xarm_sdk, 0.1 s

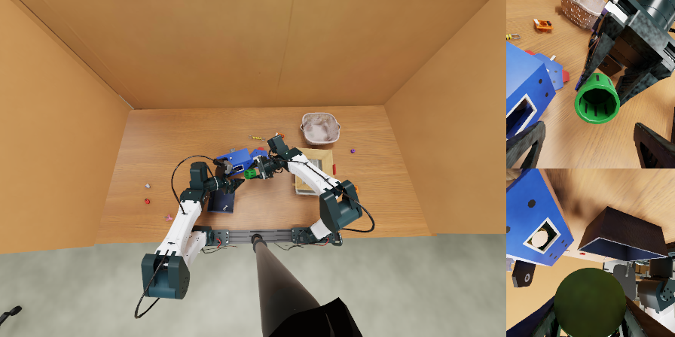R 272 38 144, -15 80 -58, -95 -29 -15, 43. L 255 94 164, 38 -83 -42, -74 -54 40, 69. Camera 19 35 896, 35 -1 -94, -2 -100 0
right.set_servo_cartesian([272.4, 37.8, 143.6, -165.6, 53.3, -61.4])
right.set_gripper_position(394)
left.set_servo_cartesian([254.6, 94.1, 164.3, 136.3, -54.9, -15.8])
left.set_gripper_position(634)

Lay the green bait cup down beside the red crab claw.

right.set_servo_cartesian([272.4, 37.9, 143.5, -165.6, 53.3, -61.4])
right.set_gripper_position(0)
left.set_servo_cartesian([253.4, 91.1, 164.3, 135.9, -54.1, -15.4])
left.set_gripper_position(643)
